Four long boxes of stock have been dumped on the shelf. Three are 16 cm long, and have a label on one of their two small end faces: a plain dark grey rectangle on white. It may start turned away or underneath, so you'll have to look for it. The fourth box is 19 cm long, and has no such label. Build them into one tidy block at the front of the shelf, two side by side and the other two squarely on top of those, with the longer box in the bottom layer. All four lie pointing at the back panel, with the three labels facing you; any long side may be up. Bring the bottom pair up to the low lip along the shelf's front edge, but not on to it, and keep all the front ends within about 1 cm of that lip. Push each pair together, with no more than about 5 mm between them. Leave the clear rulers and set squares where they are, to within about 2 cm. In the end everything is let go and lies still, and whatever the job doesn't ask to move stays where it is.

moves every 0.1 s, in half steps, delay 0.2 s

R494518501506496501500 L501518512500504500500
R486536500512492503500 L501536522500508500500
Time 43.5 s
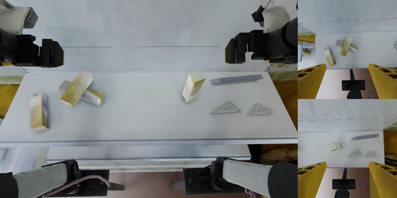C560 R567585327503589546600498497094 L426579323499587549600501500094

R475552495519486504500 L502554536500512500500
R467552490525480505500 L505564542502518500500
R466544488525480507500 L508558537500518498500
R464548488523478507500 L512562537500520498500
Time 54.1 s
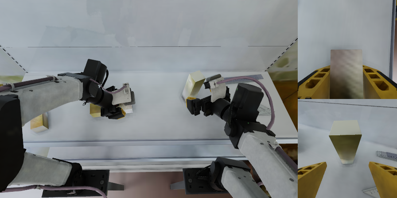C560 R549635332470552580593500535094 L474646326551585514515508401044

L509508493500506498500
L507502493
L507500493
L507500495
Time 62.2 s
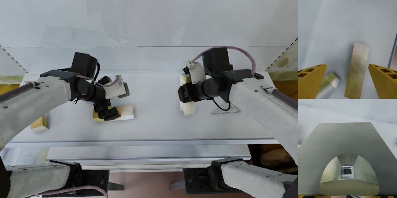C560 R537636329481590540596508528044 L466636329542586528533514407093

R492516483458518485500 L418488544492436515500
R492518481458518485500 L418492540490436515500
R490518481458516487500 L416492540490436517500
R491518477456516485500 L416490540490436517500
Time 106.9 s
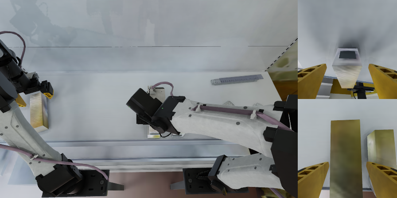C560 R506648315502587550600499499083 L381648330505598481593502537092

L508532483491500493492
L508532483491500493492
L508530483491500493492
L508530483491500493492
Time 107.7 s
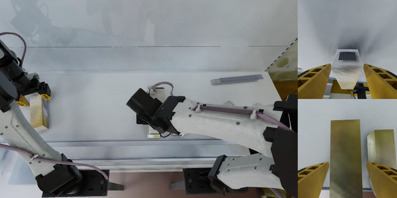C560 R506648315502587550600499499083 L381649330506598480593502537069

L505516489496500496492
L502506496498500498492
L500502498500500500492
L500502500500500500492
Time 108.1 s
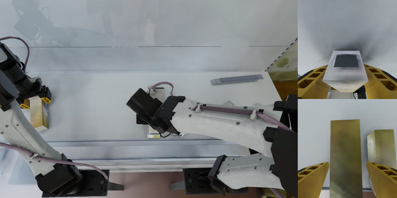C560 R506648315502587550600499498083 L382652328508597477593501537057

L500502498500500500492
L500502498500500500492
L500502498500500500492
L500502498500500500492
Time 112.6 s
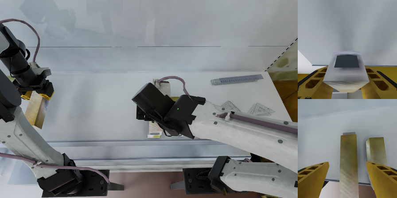C560 R506636315491582557599511499083 L396633326502597478600499505044

R534454512503498506505 L567464490506556499500
R542458511500498504500 L569464490506556499500
R551466510498496500500 L569466490506556499500
R557474510498494498500 L569468488506556501500
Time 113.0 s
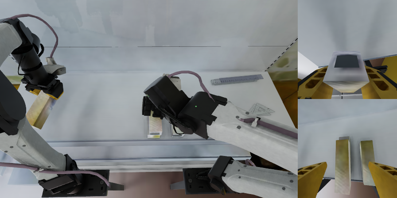C560 R513630316491581557599513497092 L408628325496598481597499476044

R561478509498492498500 L569470486504556500500
R565484507496490496500 L569470486504556500500
R567492502493488495500 L571474486504556500500
R565496503493486495500 L571476486504554502500
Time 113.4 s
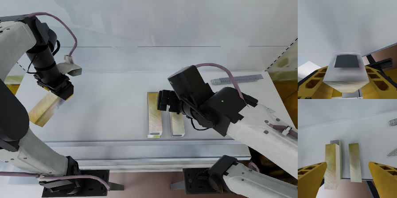C560 R526626318493582556599512494092 L420623325492599486585500448044

R564496501493486495500 L571478484502554502500
R563496501493484495500 L569478484502554502500
R563494503494484497500 L567480486502554502500
R561490507496484496500 L567482486502554502500
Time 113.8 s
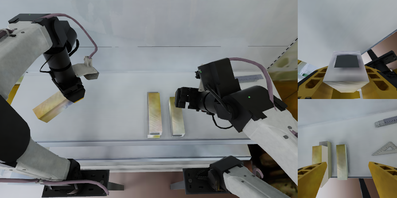C560 R540625318497585553599509492092 L433619324488599492566502425044

R559484509498482496500 L569484486502554502500
R560478515500482498500 L569486484502554502500
R562478517498482496500 L569488484502552502500
R562482517498482496500 L567488484502552502500
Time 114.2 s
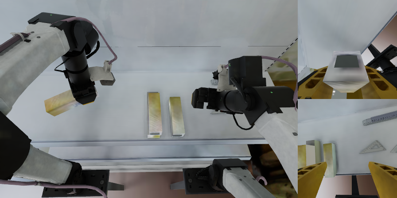C560 R555625317500587549599506490092 L446617323486599497541503409044

R565484519498482496500 L567490484502552502500
R567484519498482496500 L567490486504554502500
R569484520498482496500 L569492488504554502500
R571484520500484496500 L569492490506554501500
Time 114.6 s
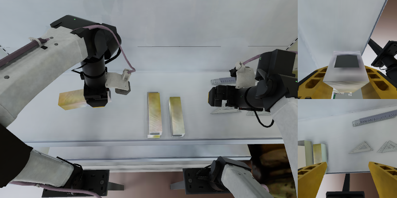C560 R569624317502589545600503491092 L458616321485599501513503401044

R571484520500484496500 L572492494506554499500
R571484520500486496500 L574494498506554499500
R567486521500486496500 L576496499506554499500
R563488521500488496500 L581498503508554501500
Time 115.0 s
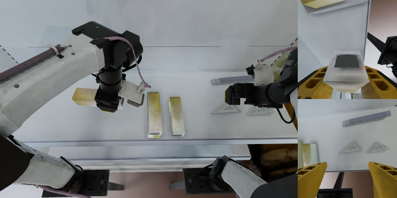C560 R582622317503591542600500493092 L470616318485599506484503401044

R553490520500488498500 L583502505506554501500
R546492519500490500500 L581506503506554501500
R534494516500492500500 L581508503506554501500
R526494517502492500500 L583508503506554503500
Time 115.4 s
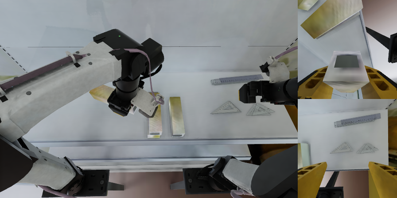C560 R593621318505592539600497495092 L483616316488599512456505410044

R514494515502494502500 L585510502506556503500
R508496515502494504500 L587510502506556503500
R502496516502496504500 L585512500506556503500
R502498516 L587514500506556503500
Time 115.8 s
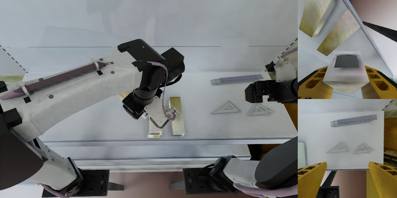C560 R597621318505592539600496497092 L496618314491598517432506427044

R502496516 L586516498506556503500
R502496516 L586518498506556503500
R502496516 L586520498506556503500
R502498516 L586524496506558503500
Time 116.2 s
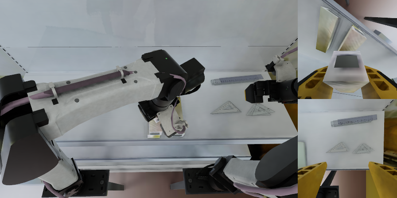C560 R597621318505592539600496498092 L509621312495598521414507449044

R500498516 L584530496506556503500
R499498512 L576530495506550503500
R499498512 L558524497506538503500
R499498512 L546524501504530502500
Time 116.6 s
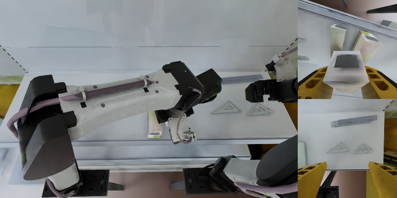C560 R597621319504592539600496498092 L522626310501597524403507475044

R499498510 L541526503504522500500
R499498510 L534530502504518502500
R499498510 L528532497502516504500
R499498510 L520528496502512504500
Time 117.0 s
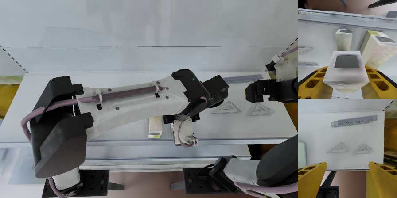C560 R597621319504592539600496498092 L528629309505597526401507489044

R499498510 L514530498500508504500
R499498510 L508534497500506504500
R499500506 L506538497498504504500
R498500504 L504540496499504506500
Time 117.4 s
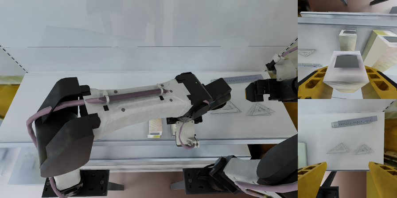C560 R597620319504592539600497498092 L531631309507596527401509495044

L506534495499504506500
L506530495
L506524495
L506522495
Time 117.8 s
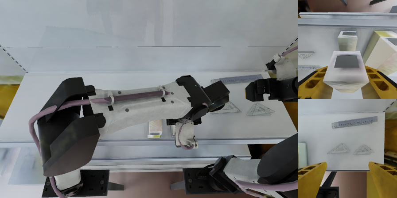C560 R597620320503592540600497498092 L531634309506596527400508496044

L504520496
L504520496
L504520496
L506520497
L506520497
L504516496
L504512498
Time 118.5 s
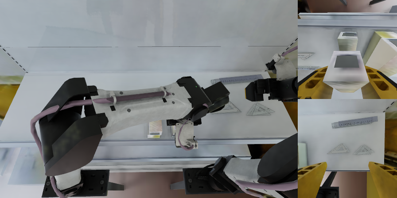C560 R597621320503592540600498498092 L531635309506596526400507496044

L504512498
L502512498
L502512498
L502512498
L504512498
L504510500
L502510498
L502508500
